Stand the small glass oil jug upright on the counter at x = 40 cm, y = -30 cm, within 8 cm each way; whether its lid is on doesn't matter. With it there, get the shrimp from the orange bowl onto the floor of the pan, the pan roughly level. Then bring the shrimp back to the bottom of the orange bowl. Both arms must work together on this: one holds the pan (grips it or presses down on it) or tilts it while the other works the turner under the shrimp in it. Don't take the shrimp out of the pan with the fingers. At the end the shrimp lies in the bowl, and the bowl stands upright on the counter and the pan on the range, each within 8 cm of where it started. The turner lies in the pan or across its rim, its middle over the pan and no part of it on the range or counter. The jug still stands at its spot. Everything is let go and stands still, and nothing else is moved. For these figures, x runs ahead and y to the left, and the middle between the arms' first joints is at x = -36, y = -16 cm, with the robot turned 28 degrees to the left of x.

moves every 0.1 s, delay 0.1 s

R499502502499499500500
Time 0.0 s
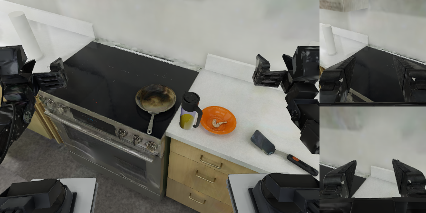C547 R577584377499497600600499501066 L422587371489505599599496511066

R495507508497498499500
R490515516493495497500
R483525524489492496500
R475531531487489495500
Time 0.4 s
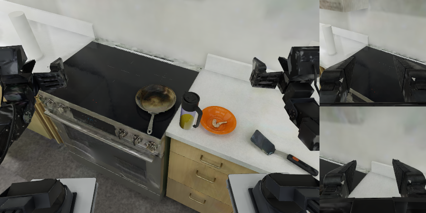C547 R575589380497504600600497504066 L422587371489505599599496511066

R468538534485486494500
R464546533483483494500
R462554529481482494500
R460560524480481494500
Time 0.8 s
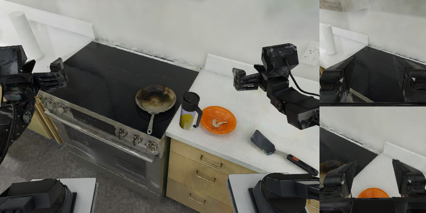C547 R565606390482526595598493521066 L422587371489505599599496511066

R459563518480481495500
R460562511480481496500
R464558504482483497500
R470550499485485498500
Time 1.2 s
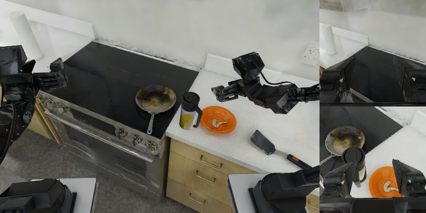C547 R553631394466552578590496542066 L422587371489505599599496511066

R476538497489488499500
R484521499494492499500
R490506501498495500500
R493497503
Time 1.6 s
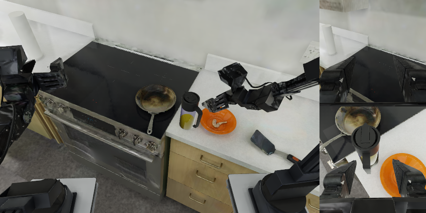C547 R546645392458564565585501553066 L422587371489505599599496511066

R495493504
R496493504
R496492504
R496493504
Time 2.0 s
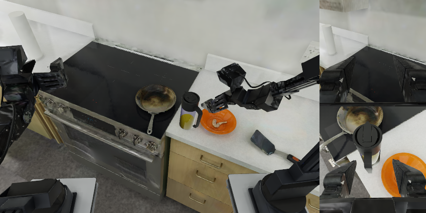C547 R546646392458564564584501555066 L422587371489505599599496511066

R497494503
R497495502
R498496501
R499497501
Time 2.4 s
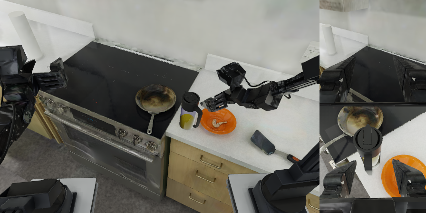C547 R545645393457563564584501555066 L422587371489505599599496511066

hold
hold
hold
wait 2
R497515500498501499480
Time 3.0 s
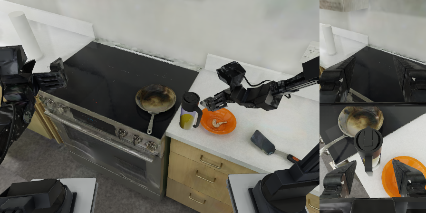C547 R545644393457563564584501555066 L422587371489505599599496511066

R493529501496501498480
R491537500494500497489
R490539501494500497500
R491541502494501497500
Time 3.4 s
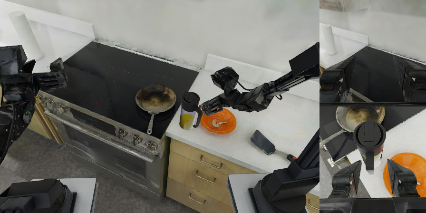C547 R543653394459567562584501555047 L422587371489505599599496511066

R491538502495501498500
R491533504496501499500
R493528506497501499500
R494523507
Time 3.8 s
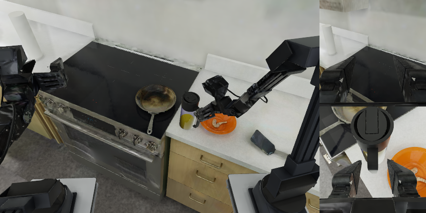C547 R539664395461571559584501554047 L422587371489505599599496511066

R496517504
R496514503
R497512504
R496511504
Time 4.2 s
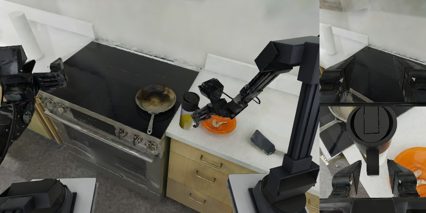C547 R538670398462571559584501553047 L422587371489505599599496511066

R497509503
R497509502
R497509502
R497509503
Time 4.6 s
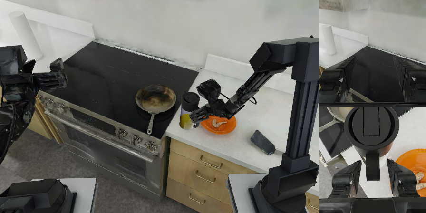C547 R536672400462571559585502553047 L422587371489505599599496511066

R498507502
R499505499
R500503498
R500502498
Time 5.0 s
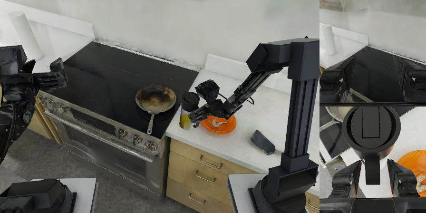C547 R536674401462571559585502553047 L422587371489505599599496511066

R500502498
R500502498
R500502498
R500502498
R500502498
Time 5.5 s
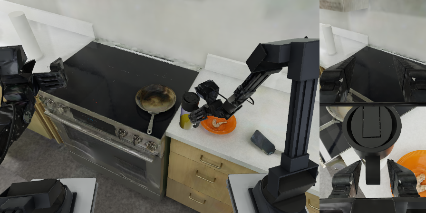C547 R536674401462571559584501554047 L422587371489505599599496511066

hold
R501501498
R501501498
R501501498
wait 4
R501500499499500500460
R501500500499500500460
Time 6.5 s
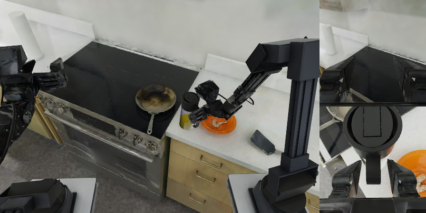C547 R536674400461571558584501554040 L422587371489505599599496511066

R500500500500500500468
R500499501500501500483
R500499501500500500483
R500499501500500500483
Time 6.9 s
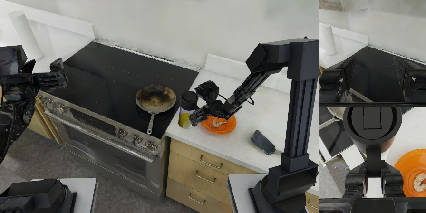C547 R536674400462572558584501554018 L422587371489505599599496511066

R500487501
R500475501
R501466502
R500459505
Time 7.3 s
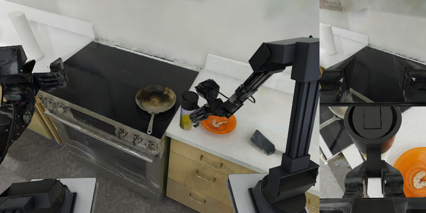C547 R536672399462574556584502554018 L422587371489505599599496511066

R504455509504500501490
R509453510504499500490
R508465510503499500490
R505478510504499499490
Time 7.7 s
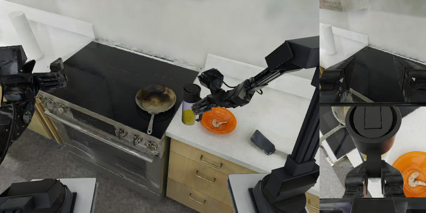C547 R537660399462574555584503554018 L422587371489505599599496511066

R501486509504499500490
R499487510504500501490
R498487510504500501490
R498486510504500501490
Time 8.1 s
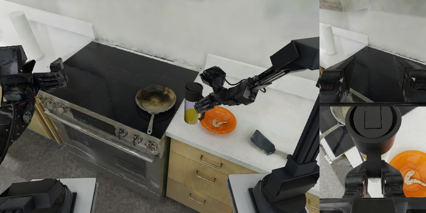C547 R539659399463575555584502554018 L422587371489505599599496511066

R498488509504500501490
R499493506
R500497503
R499498502
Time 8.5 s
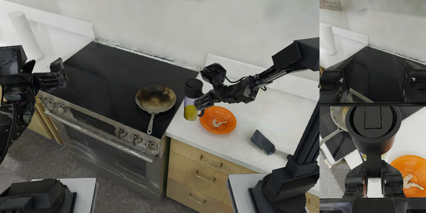C547 R538656401462573557584501554018 L422587371489505599599496511066

hold
hold
hold
hold
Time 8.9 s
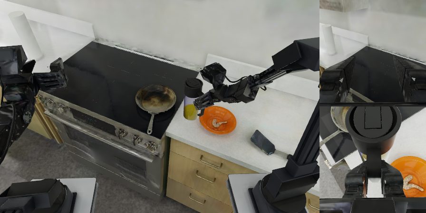C547 R538656401462572557584501554018 L422587371489505599599496511066

R504500505500503500490
R517501520499509500490
R536502540498518499490
R560507556496527498490
R582510565495535498490
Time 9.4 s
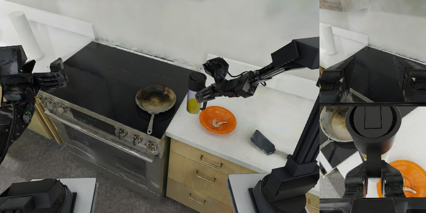C547 R544654411469572562590501543018 L422587371489505599599496511066

R599508567496540498490
R610506562498542498490
R616505552499543499490
R613503540500541499490
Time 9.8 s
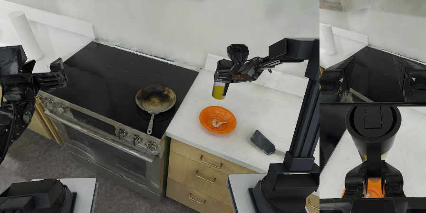C547 R577655435502574568600501496018 L422587371489505599599496511066

R603502527501537499490
R582500516501529499490
R554501508501519498490
R525501504500509498490
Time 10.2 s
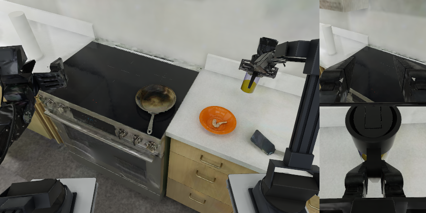C547 R611655445530572562589502455018 L422587371489505599599496511066

R507501502
R500502501
hold
hold
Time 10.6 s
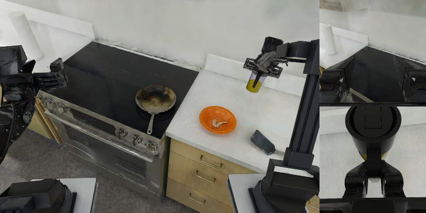C547 R615655446534572561587501450018 L422587371489505599599496511066

R500514501
R500526501
R499533500
R499530500
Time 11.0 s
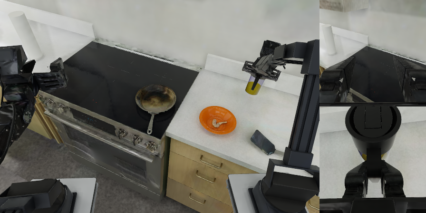C547 R615661446534572560586502449018 L422587371489505599599496511066

R499525499
R500515499
R500512499
R500511499
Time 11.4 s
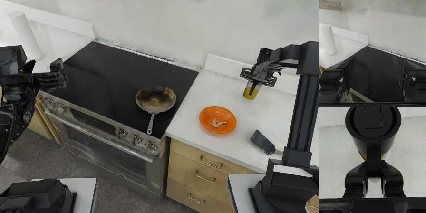C547 R615668446534572561587501450018 L422587371489505599599496511066

R500512499
R500508499
R500507500
R500507500
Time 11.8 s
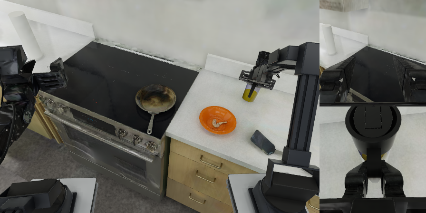C547 R615672446534572561587501450018 L422587371489505599599496511066

R500510499
R500512498
R500512497
R499512495
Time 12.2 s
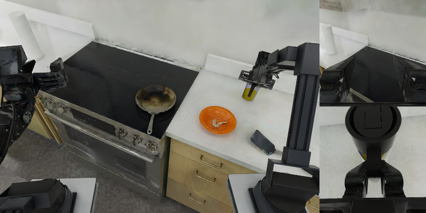C547 R615672447534571562587501451018 L422587371489505599599496511066

R499511494
R499510493
R499511493
R499511493
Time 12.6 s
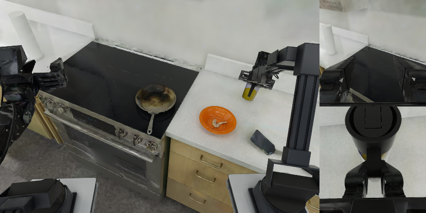C547 R615672447534571562587501451018 L422587371489505599599496511066

R499510494
R499508494
R501506495
R501504496
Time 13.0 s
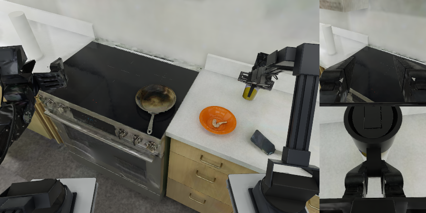C547 R614674447534571561587501451018 L422587371489505599599496511066

R501502497
R501502497
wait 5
R500501499500500500532
R500501499500500500532
R500500500500500501525
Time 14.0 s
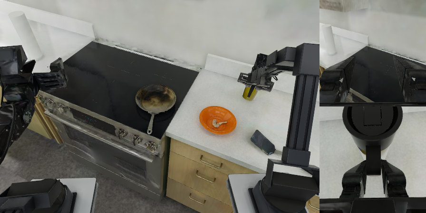C547 R614675446534572560587500451033 L422587371489505599599496511066

R500496503501500501506
R501496503
R501495504
R502495503
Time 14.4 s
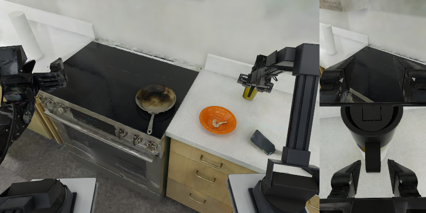C547 R614676445533573560587500451049 L422587371489505599599496511066

R496486494 L508508503499501500480
R496487494 L510511504498501500480
R491480487 L521520507497502499489
R485474481 L526525509496502499500
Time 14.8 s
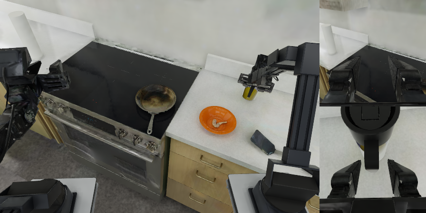C547 R613674443533573560587501451049 L424590372489506599599498511047

R488479485 L520520507496502497500
R483480485 L520522507496502498500
R480479480 L520526508496501500500
R477475476499500500500 L530530510495503502500
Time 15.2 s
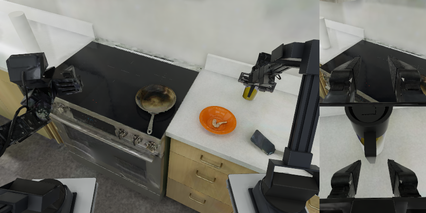C547 R610668437534573560587501450049 L431597375491511599599496510047

R483482484 L522520506496503501500
R479489484498500501500 L521519506497502501500
R473494480496501503500 L523523508497502502500
R466493477496501503500 L531528510496504502500
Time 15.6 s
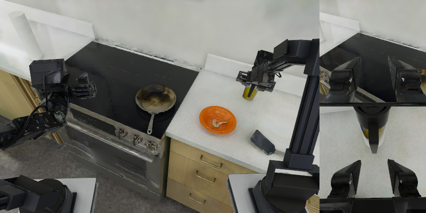C547 R605662431534574558586500450049 L438606378493516598600497508047

R473495484497500502500 L522517507498503501500
R474501484496500503507 L521515508498502501500
R470506481495501504507 L525516510498502500500
R465508478494502505500 L532522512497504500500
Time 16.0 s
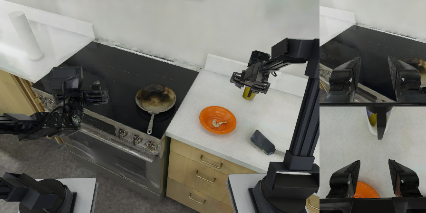C547 R596661425532577555586501448053 L445615381494522597600499506047

R472505485495500503500 L524512508499503500500
R473507485495500503500 L524512508499503500500
R473511482494502504500 L528516510499503500500
R467513479493502504500 L533521512498504500500
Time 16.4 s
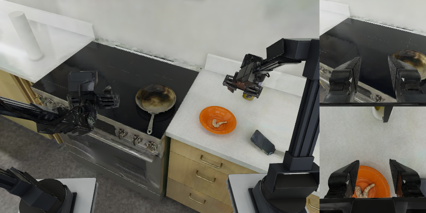C547 R588664419530582549584502446055 L452623384496527596600500504047

R474509485495500503500 L524512508499503500500
R474511484495500503500 L524513508499503500500
R472514481494501504500 L527516510499503499500
R467517478493501504500 L533521511498504500500
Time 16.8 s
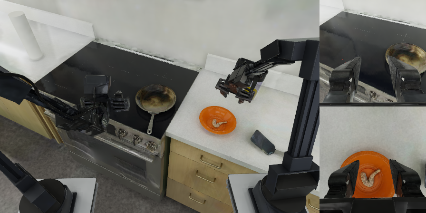C547 R579667414527586544583502444055 L459631387498531595600501502047

R474514483494499503500 L525511508499503500500
R476516482493500503500 L526512508499503499500
R474520478492501503500 L529516509498503499500
R468523475491501504500 L534520511498504499500
